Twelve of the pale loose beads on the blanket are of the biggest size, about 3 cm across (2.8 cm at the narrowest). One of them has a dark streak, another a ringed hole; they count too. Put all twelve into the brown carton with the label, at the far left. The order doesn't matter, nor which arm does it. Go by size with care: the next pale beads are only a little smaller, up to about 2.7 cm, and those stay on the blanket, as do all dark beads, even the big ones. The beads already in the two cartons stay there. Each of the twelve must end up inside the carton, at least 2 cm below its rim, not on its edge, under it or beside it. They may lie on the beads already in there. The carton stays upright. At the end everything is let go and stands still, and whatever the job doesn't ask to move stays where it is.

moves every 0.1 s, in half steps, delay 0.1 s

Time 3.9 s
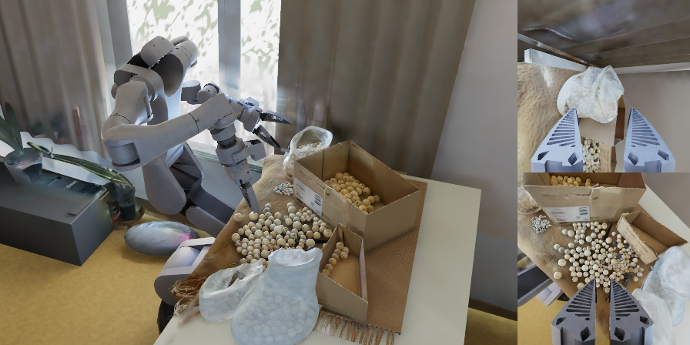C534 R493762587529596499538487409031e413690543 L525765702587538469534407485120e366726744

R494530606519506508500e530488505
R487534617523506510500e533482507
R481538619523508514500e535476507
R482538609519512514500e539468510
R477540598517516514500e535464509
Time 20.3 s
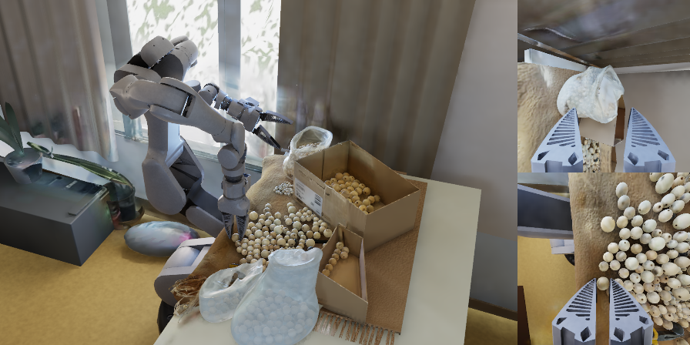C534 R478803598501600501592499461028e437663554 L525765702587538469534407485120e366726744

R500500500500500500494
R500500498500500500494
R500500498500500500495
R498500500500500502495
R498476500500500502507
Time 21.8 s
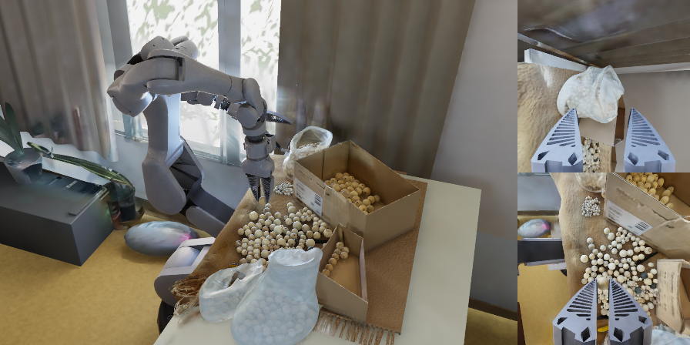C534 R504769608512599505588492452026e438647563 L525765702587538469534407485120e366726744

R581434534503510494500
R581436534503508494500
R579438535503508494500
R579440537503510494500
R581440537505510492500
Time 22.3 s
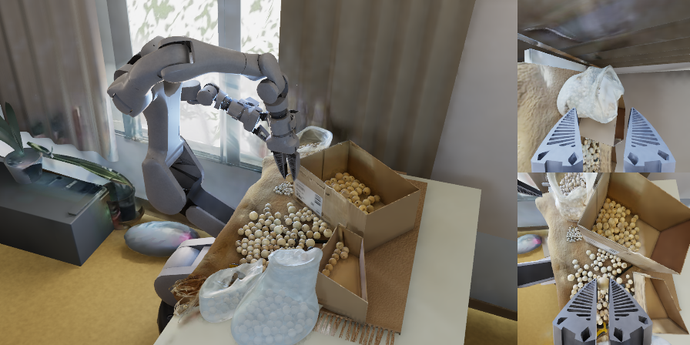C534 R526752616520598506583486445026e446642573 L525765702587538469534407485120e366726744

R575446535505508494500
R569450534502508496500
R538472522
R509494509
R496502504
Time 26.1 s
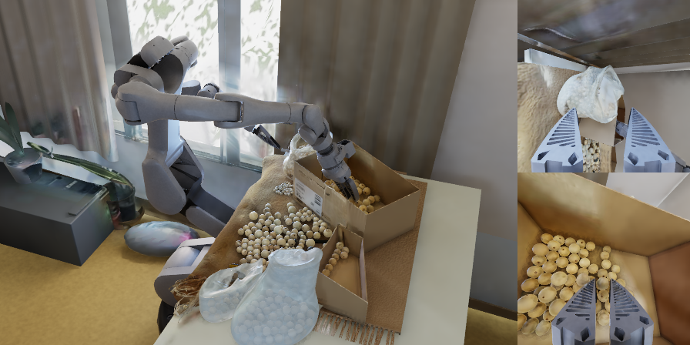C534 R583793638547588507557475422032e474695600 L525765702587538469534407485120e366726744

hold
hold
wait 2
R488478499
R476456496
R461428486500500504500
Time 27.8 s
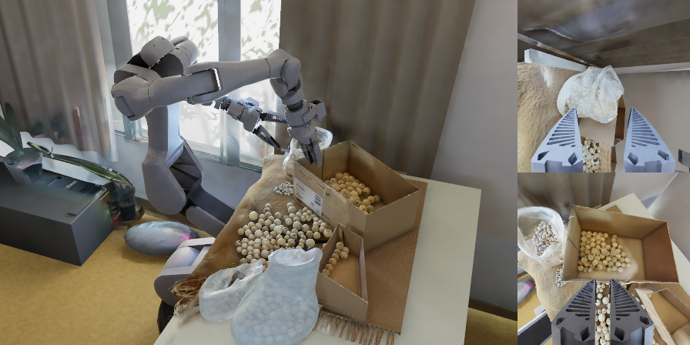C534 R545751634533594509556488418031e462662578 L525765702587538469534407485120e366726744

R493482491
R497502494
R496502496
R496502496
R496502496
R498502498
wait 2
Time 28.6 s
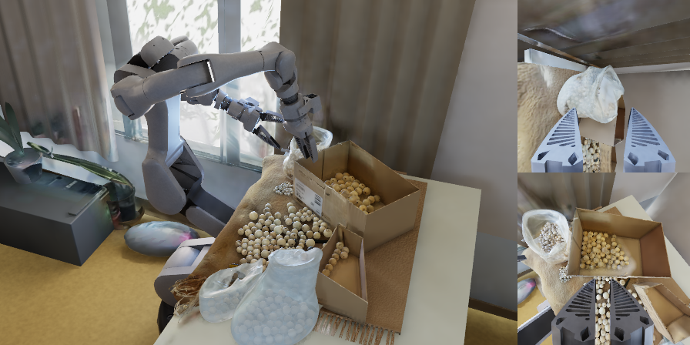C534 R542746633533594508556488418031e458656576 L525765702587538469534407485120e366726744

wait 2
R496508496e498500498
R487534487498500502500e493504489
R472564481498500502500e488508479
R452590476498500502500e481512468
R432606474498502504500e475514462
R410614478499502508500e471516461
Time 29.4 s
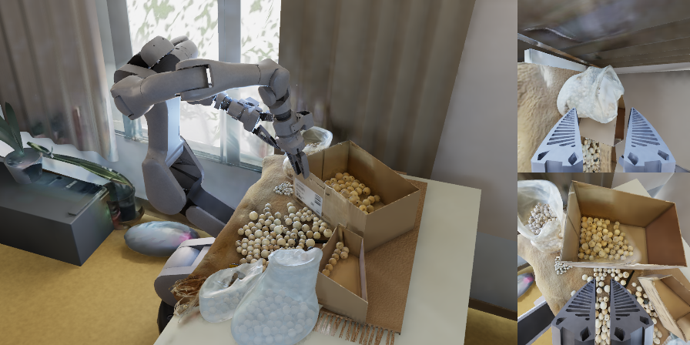C534 R533763628530595506556487418031e455658571 L525765702587538469534407485120e366726744

R387616488503502510500e468516459
R372606498507504511500e464516459
R371588508509506511500e463514461
R382566515509506509500e467512469
R406544518509506507500e474510476
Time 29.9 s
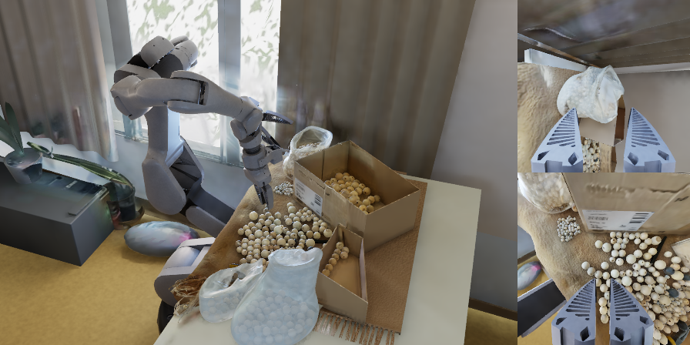C534 R502791624519598508554496416031e447662562 L525765702587538469534407485120e366726744

R445522513508504505500e483506484
R483506507e495502493
hold
R504498502
R504500502
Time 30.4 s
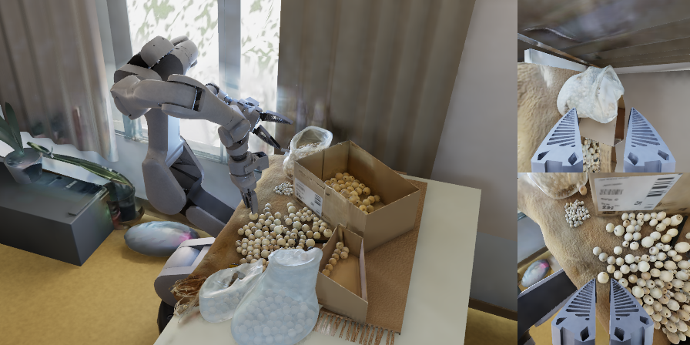C534 R492795626516598511552501415031e444663559 L525765702587538469534407485120e366726744

R504500502
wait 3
R500506500
R502512500
R502518502
R504520500
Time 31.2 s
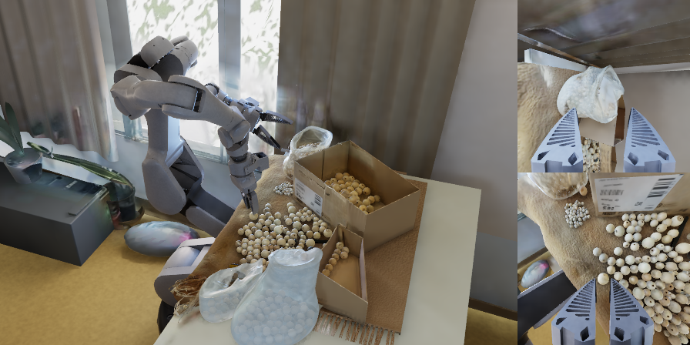C534 R492796626517598511552501415031e444664559 L525765702587538469534407485120e366726744

R504520500
R504518500
R502512500
R502512498
R504512496
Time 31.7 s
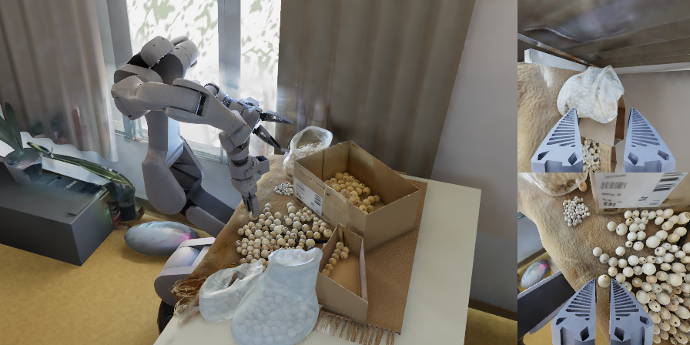C534 R492800627516598512553501415031e446666559 L525765702587538469534407485120e366726744

R504512498
R504512498
R504514498
R504514498
R504508496
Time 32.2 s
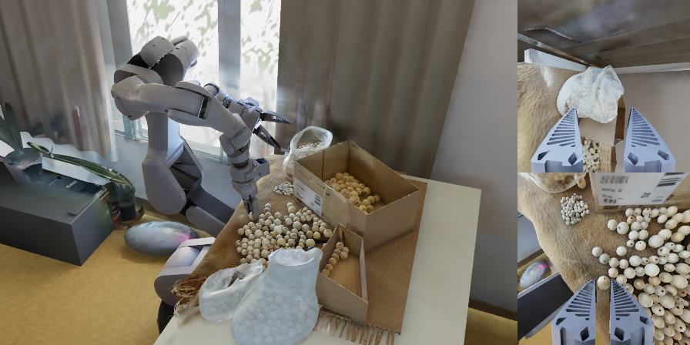C534 R493803628517598512553501415031e447668560 L525765702587538469534407485120e366726744

R504504496
R502502496
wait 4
R502500498498500500495
R502500498498500500495
R500500502500500500494
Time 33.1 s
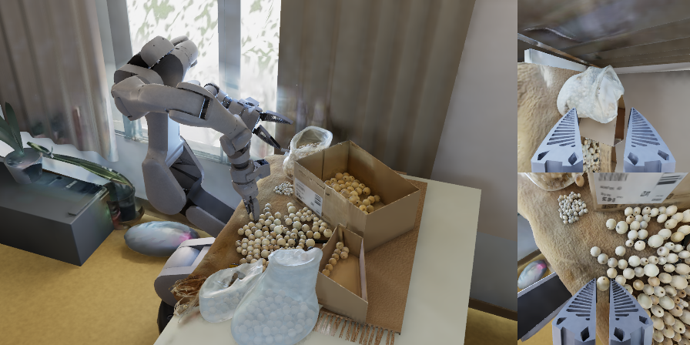C534 R493804627517598511553500415029e448669560 L525765702587538469534407485120e366726744

R500500502500502500495
R500500502500502500495
R496478500500500500507
R492458497
R502430500500500498500
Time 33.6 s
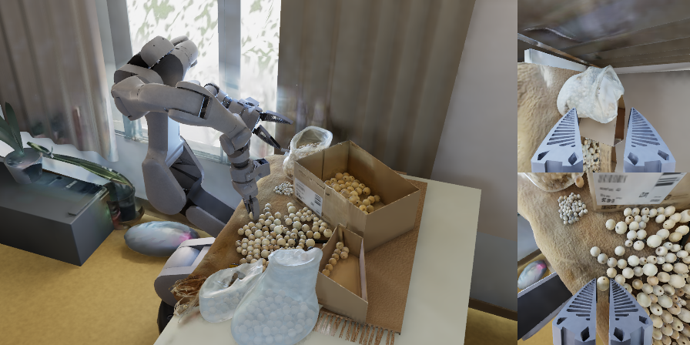C534 R493802626517598510552500415028e447667560 L525765702587538469534407485120e366726744

R516412505502498496500
R541412516503496492500
R560418524503498492500
R570426528503498492500
R572430529501496492500
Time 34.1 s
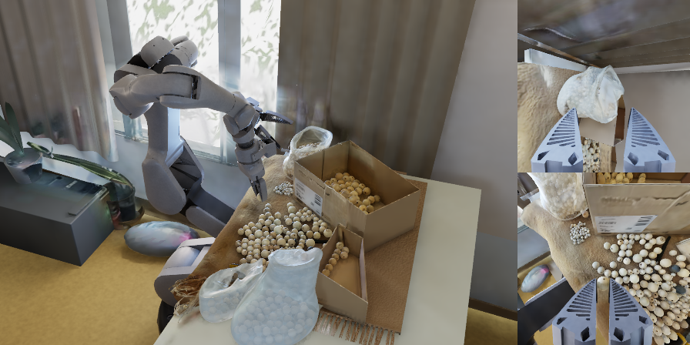C534 R502782630522597513553499415028e444657562 L525765702587538469534407485120e366726744

R572434531501496492500
R574436531503498492500
R573438533503498492500
R573438533503498492500
R573440535503496492500
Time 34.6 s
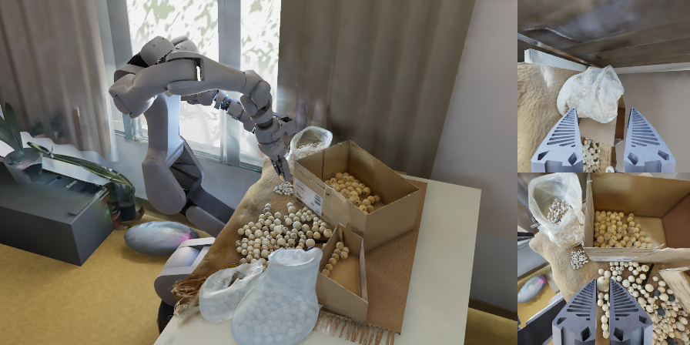C534 R520768636529595515555496417028e449651568 L525765702587538469534407485120e366726744

R573442535503496492500
R571446533501496494500
R566450530501498494500
R535474517
R507494507
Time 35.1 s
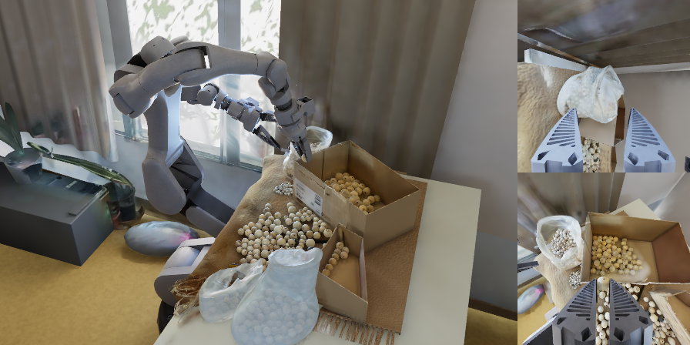C534 R540752645535592517556494417028e455648578 L525765702587538469534407485120e366726744

R498500504
R498500504
R496500504
R496498504
R498498504
hold
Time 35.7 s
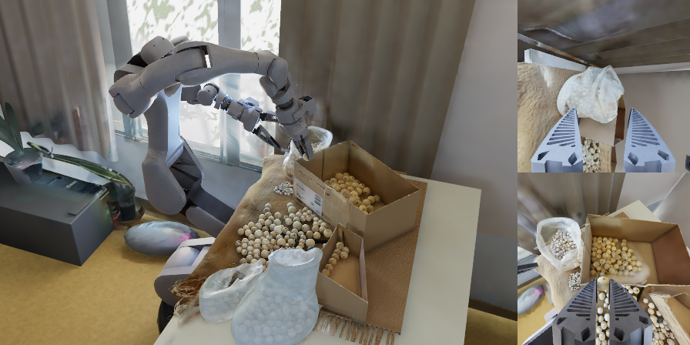C534 R541752645535592517556494417028e456649579 L525765702587538469534407485120e366726744

hold
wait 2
R514506503500498498500e508510503
R551526513501496494500e527536509
R592554526503496488500e550574521
R617584541505494484500e564610530
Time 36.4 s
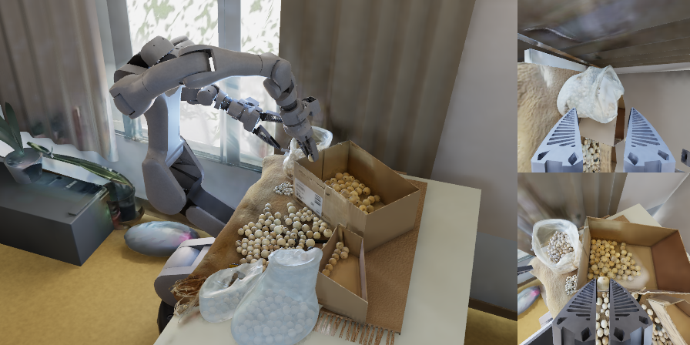C534 R548755646538591518558492419028e459654581 L525765702587538469534407485120e366726744

R622610551507494485500e565640540
R611630556507496489500e556656551
R589640554507498491500e541656558
R560636548507500493500e521642554
R535616537506500497500e508614545
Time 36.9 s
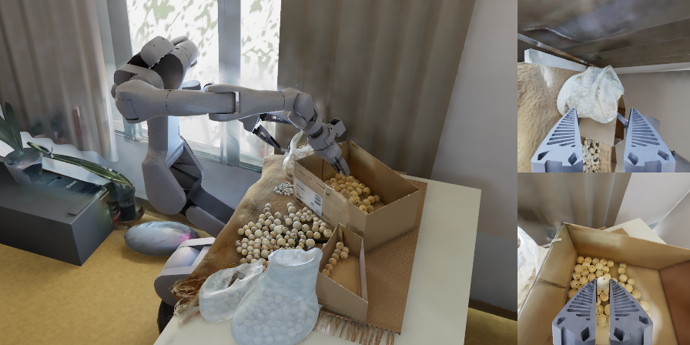C534 R578780657550583523560485421028e472685591 L525765702587538469534407485120e366726744

R514580523e501572530
R501536514e499532514
R499508508
hold
hold
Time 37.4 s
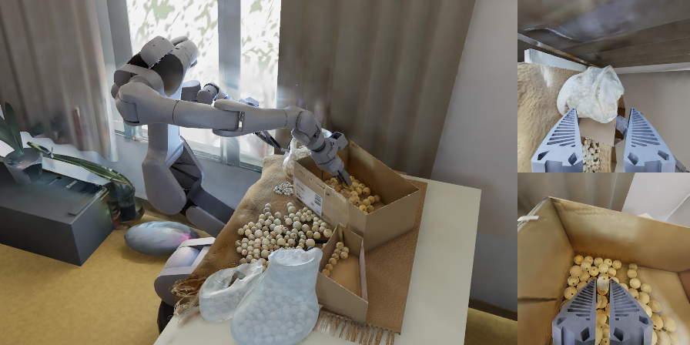C534 R581793661551583525560487421028e473699596 L525765702587538469534407485120e366726744

hold
R502500498500500498514
hold
R500500500500500500496
R500500500500500500491
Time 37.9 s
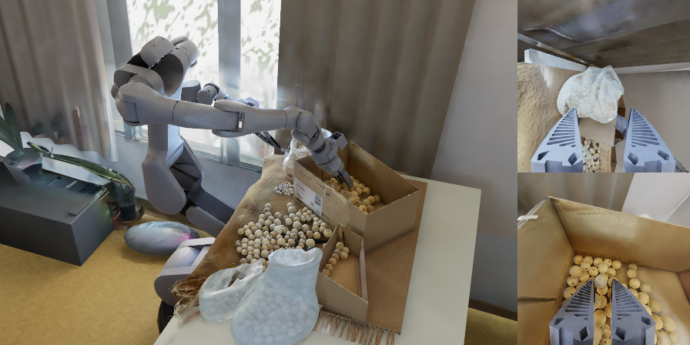C534 R581793661551582525560487421037e472699596 L525765702587538469534407485120e366726744

hold
hold
hold
hold
R491482493
R479464488
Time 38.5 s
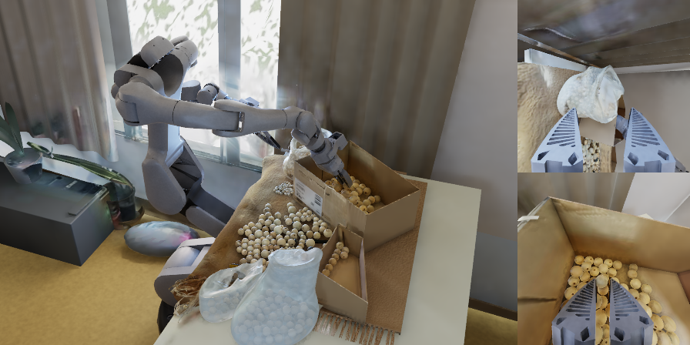C534 R581793661551582525560486421030e472698595 L525765702587538469534407485120e366726744

R460436480498490502500
R446422473494480503500
R443412467492476503500
R441414461490476503500
R436420454488474503500
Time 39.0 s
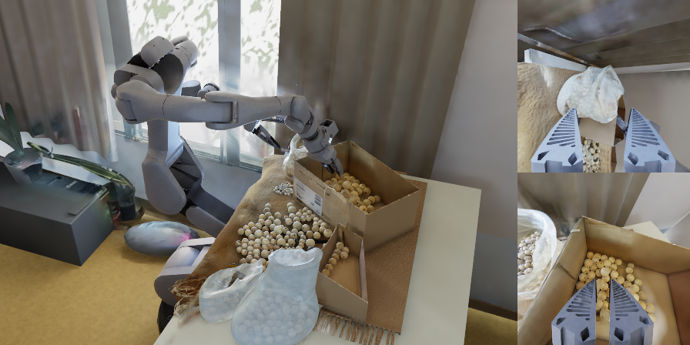C534 R569776657545584529571485431030e468685583 L525765702587538469534407485120e366726744

R434422454488474503500
R432424454490474503500
R430426453490474503500
R428428451490474503500
R428430453490476503500
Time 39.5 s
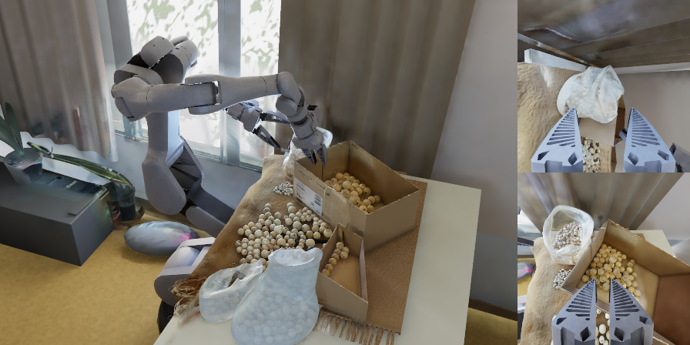C534 R550758647535588531586483452030e459667572 L525765702587538469534407485120e366726744

R426430455490476503500
R426432455490474503500
R431436460492476501500
R435442464492478501500
R464464479496486500500
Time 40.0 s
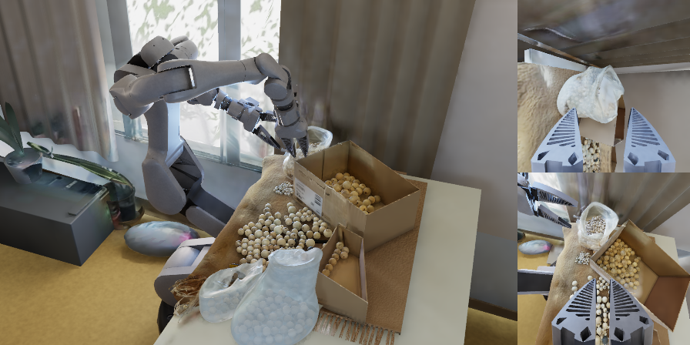C534 R531743636525592529595482474030e446654564 L525765702587538469534407485120e366726744

R491484493
hold
R496502500
R496502500
hold
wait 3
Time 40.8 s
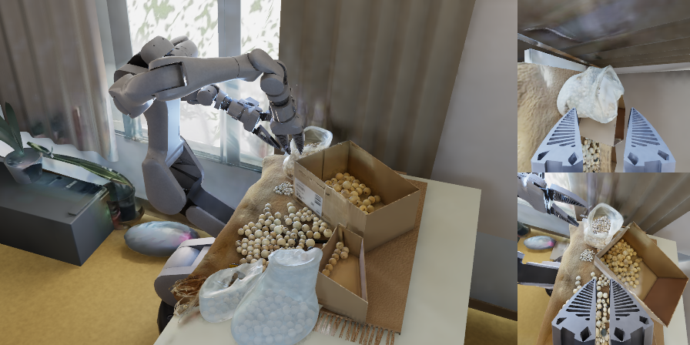C534 R528740634524592530596482478030e443654562 L525765702587538469534407485120e366726744

R507532495498498502500e512512501
R517610486494492501500e532548501
R518698484490482503500e552590501
R490748497491474507500e558618503
R460740516495472510500e548616506
R456666524499478508500e530584507
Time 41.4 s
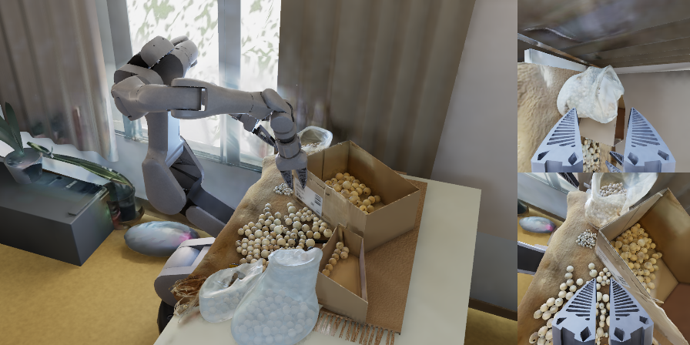C534 R530779630519595525598482494030e450668562 L525765702587538469534407485120e366726744

R474572518502490504500e512540503
R495518506
R504504500
R504502500
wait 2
R506508503
R508514505
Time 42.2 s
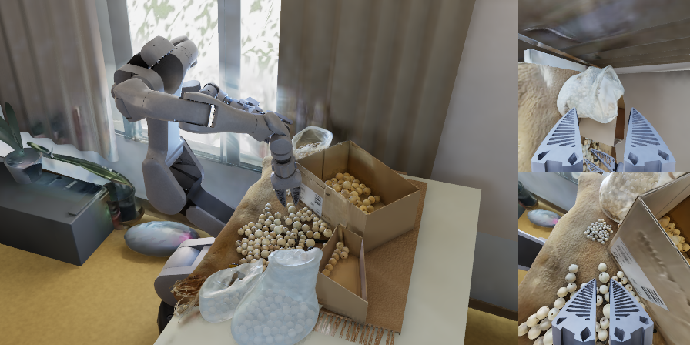C534 R526794633515595527599485500030e453677563 L525765702587538469534407485120e366726744

R505516507
R503518506
R503518506
R503518506
R501516506
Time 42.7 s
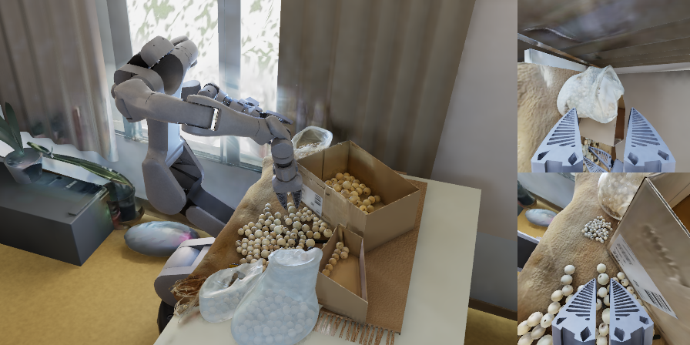C534 R527798634515595526599485500030e455680564 L525765702587538469534407485120e366726744

R501514506
R502512504
R502510504
R502510504
R502512504
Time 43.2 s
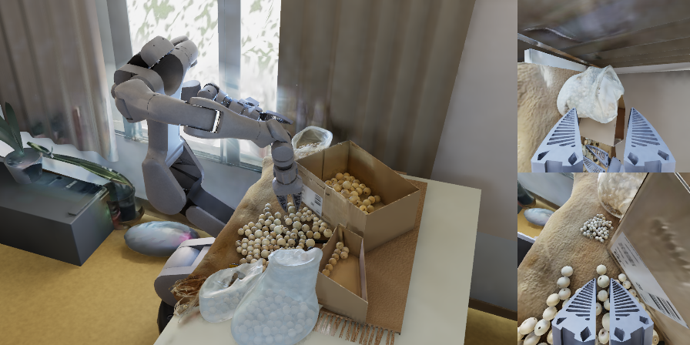C534 R527801635515595527599485500030e456682565 L525765702587538469534407485120e366726744

R502508504
R502504502
hold
hold
hold
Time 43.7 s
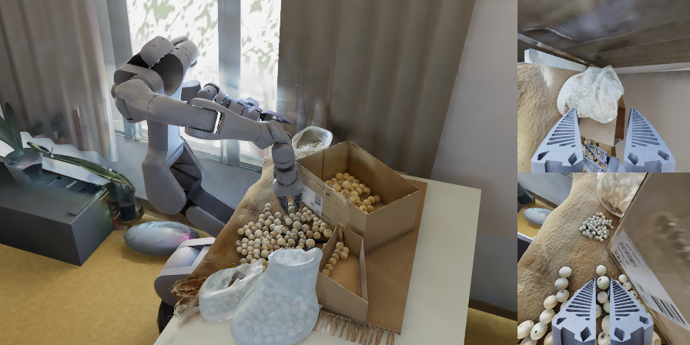C534 R528803635515595527599485500030e456683565 L525765702587538469534407485120e366726744

hold
R500500502500500500495
R500498502500500500495
R500500500500500500494
R500500500500500500494
R500500500500500500495
R500500500500500500495
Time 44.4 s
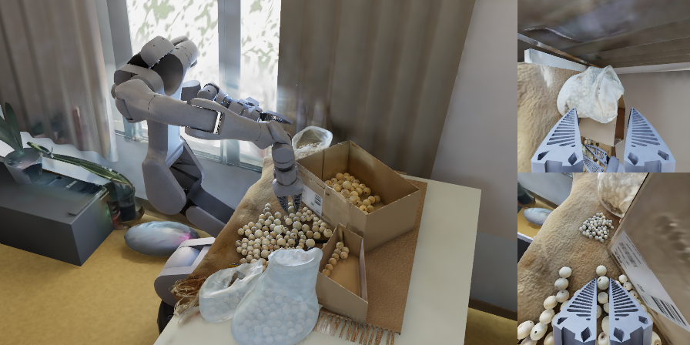C534 R528803635515595527599485500026e456683565 L525765702587538469534407485120e366726744

R497476494500500500507
R493452487
R492418479502508498500
R494396475506518499500
R508384479508524497500
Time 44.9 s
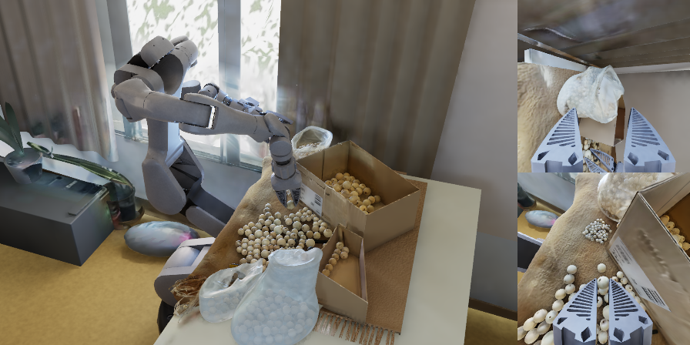C534 R526792633516595527599484497026e453677562 L525765702587538469534407485120e366726744

R520384480509526495500
R531388487509528495500
R541390492508528497500
R551394495508526497500
R558398497508526497500
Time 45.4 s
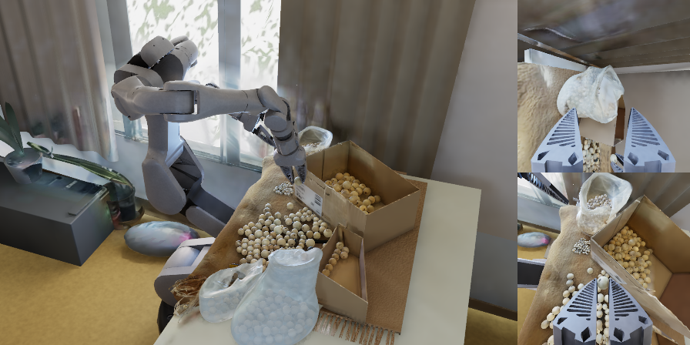C534 R533764630526592530595482473026e446666559 L525765702587538469534407485120e366726744

R556410503508526497500
R554420505508524497500
R532454501504514498500
R508484501
R498496502
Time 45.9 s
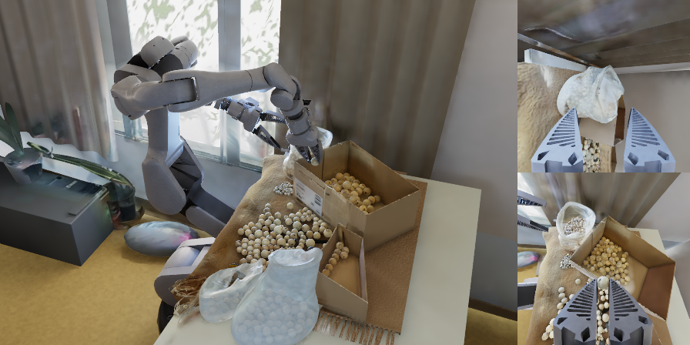C534 R545747630534589530588481456026e448661563 L525765702587538469534407485120e366726744

R498496502
R498496504
R498496504
hold
hold
hold
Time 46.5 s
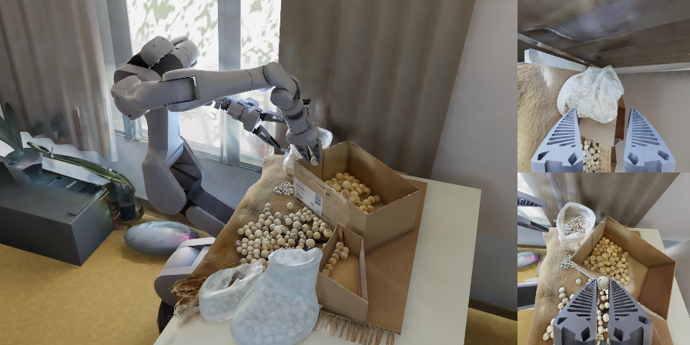C534 R545746631534589530588482456026e449661563 L525765702587538469534407485120e366726744

R508506503e506504505
R533524511502506498500e523516514
R562548524506512499500e542536526
R583574538510516497500e559556539
R596598549512522497500e566574550
R597614555512524497500e569588562
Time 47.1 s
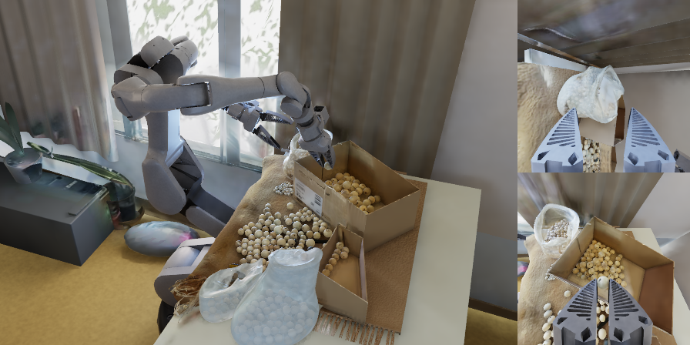C534 R560756635539587530582482446026e457669569 L525765702587538469534407485120e366726744

R591624560510526497500e562598572
R577628561510528499500e551602575
R559622560510526499500e537598574
R541608552508524499500e524586566
R524584542506518501500e515568554
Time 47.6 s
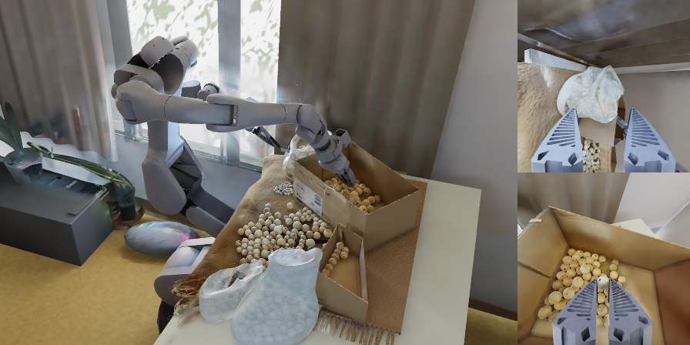C534 R582783646550583526565484426026e470690586 L525765702587538469534407485120e366726744

R511554529504510500500e507542535
R503526514e503518514
R499510506
R500506498
R500506498
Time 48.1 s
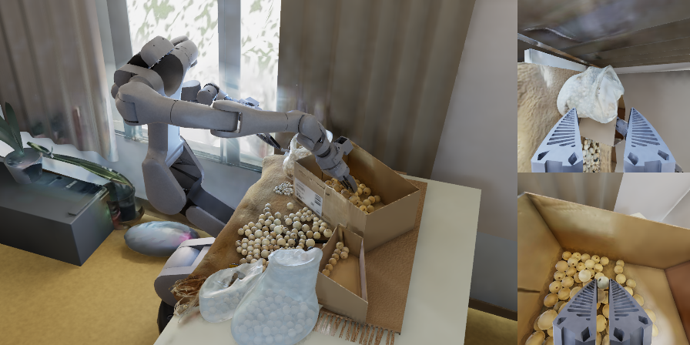C534 R584791651551582525560486421026e472698592 L525765702587538469534407485120e366726744

R498506500
R498506500
R498506500
R498504500
hold
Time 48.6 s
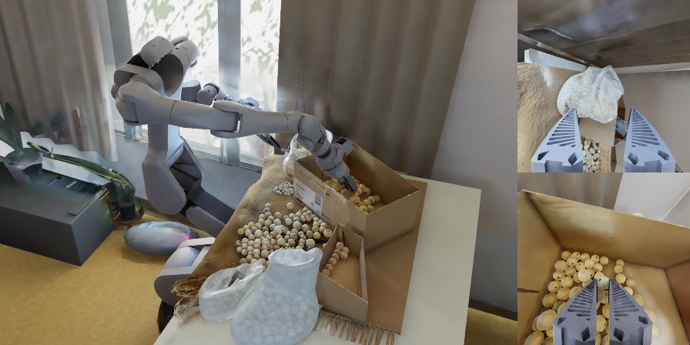C534 R584792651551582525560486421026e471698592 L525765702587538469534407485120e366726744

hold
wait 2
R500500500500500500514
R500500500500500500505
hold
hold
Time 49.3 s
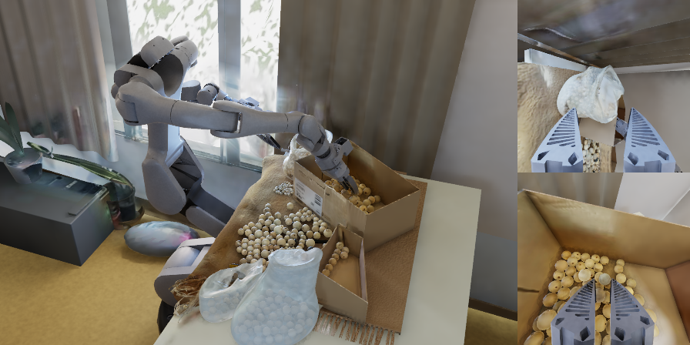C534 R584792651551582525560486421033e471698592 L525765702587538469534407485120e366726744

hold
hold
hold
R488480495
R475460488
R465430467500502504500
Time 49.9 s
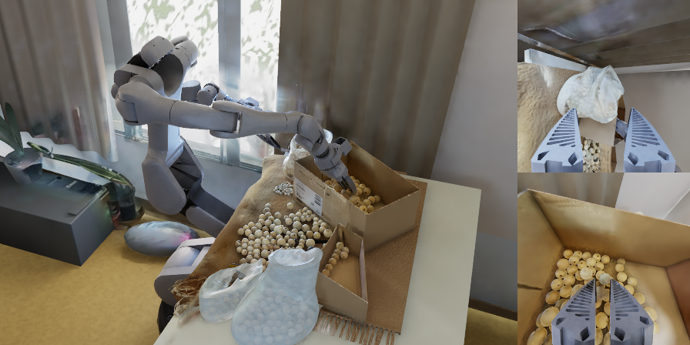C534 R582791651551582525560487421031e471696590 L525765702587538469534407485120e366726744

R460412452499504508500
R461404438497504508500
R462404432495502508500
R462406430497502508500
R462406430499502508500
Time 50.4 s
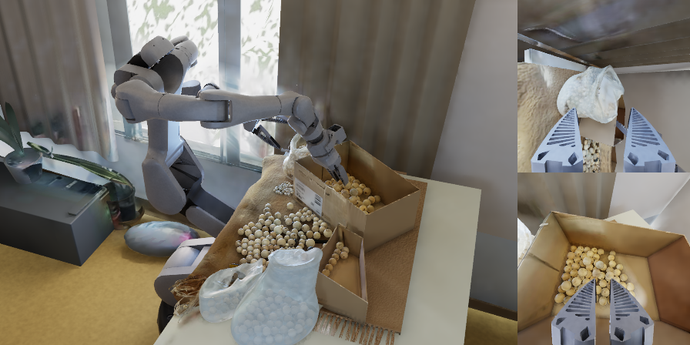C534 R572774639546586523559490420031e467683579 L525765702587538469534407485120e366726744

R462410428497504510500
R462410428497504510500
R462410428497502508500
R465412421497504508500
R465420422495504508500
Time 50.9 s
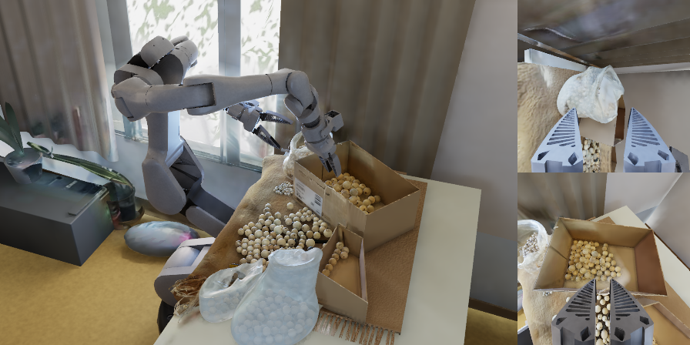C534 R560751621537590521558495419031e459667571 L525765702587538469534407485120e366726744

R470424427495504506500
R484452454
R498478480e492476501
R501494492e496484504
R504488504
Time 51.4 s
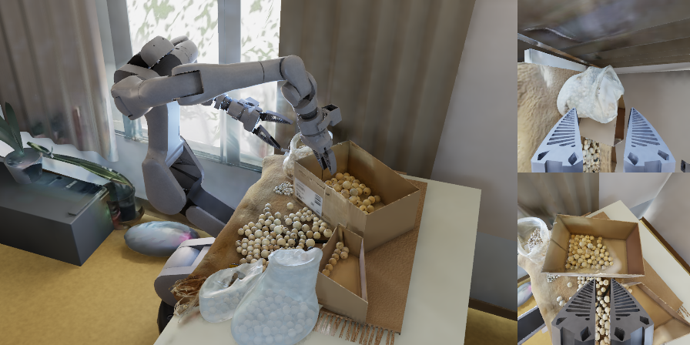C534 R555741609534592518557495418031e454659569 L525765702587538469534407485120e366726744

R502492502
R502496502
R502496502
hold
hold
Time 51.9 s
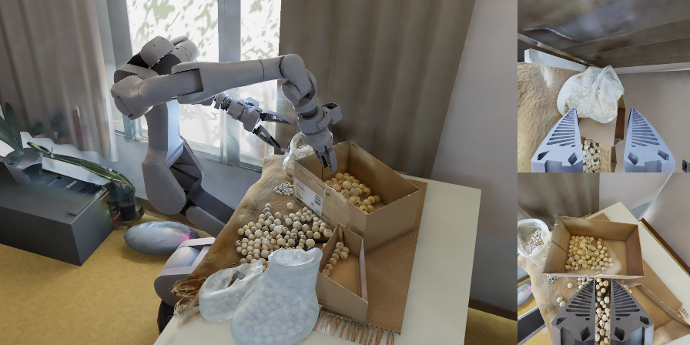C534 R555740610534592518557495418031e454659570 L525765702587538469534407485120e366726744

hold
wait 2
R497534488500502504500e504512498
R488616459499504514500e511540493
R464710428498506524500e517574488
R440752410494506526500e514592483
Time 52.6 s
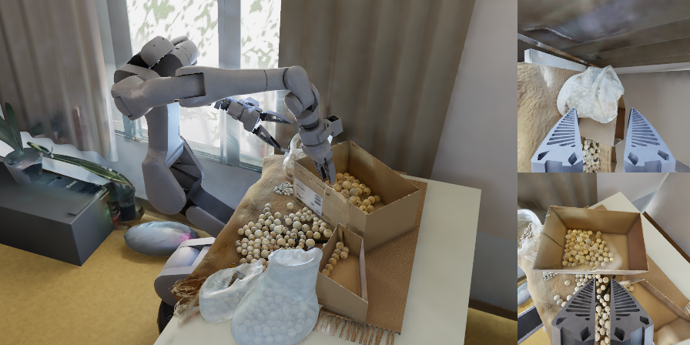C534 R554749606531593518556498417031e455661569 L525765702587538469534407485120e366726744

R423734419494504524500e509588485
R439658444494502518500e505562492
R474568478497500508500e504528500
R494518495
R498506496
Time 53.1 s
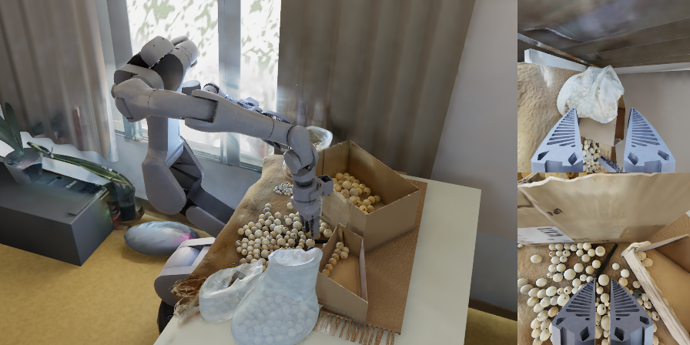C534 R541794590515598514552504415031e457678567 L525765702587538469534407485120e366726744

R498506496
R498506496
R498506496
R498504496
R500502496
hold
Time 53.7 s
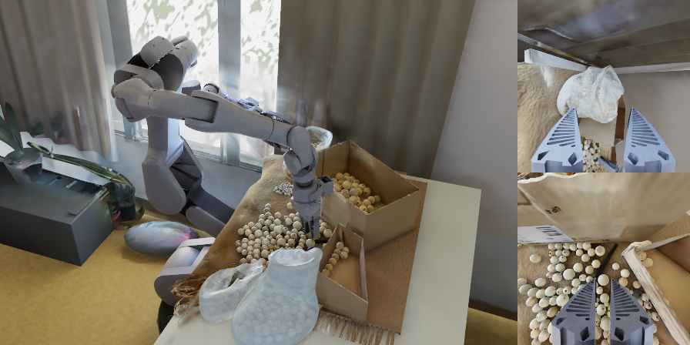C534 R541795590515598513552504415031e457678567 L525765702587538469534407485120e366726744

hold
hold
R500506500
R500514500
R500518500
R502518500
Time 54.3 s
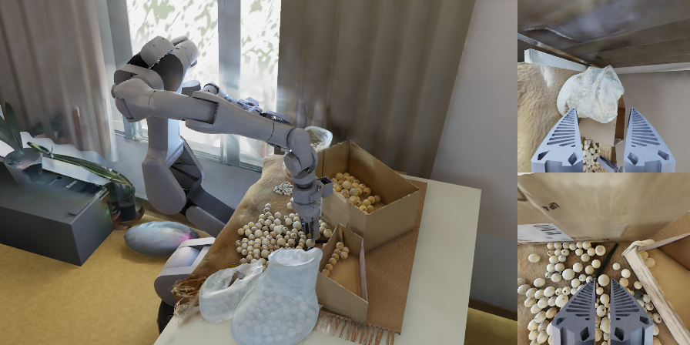C534 R541796590515598514552504415031e457679567 L525765702587538469534407485120e366726744

R504518500
R504518500
R504510498
R502508498
R502510500
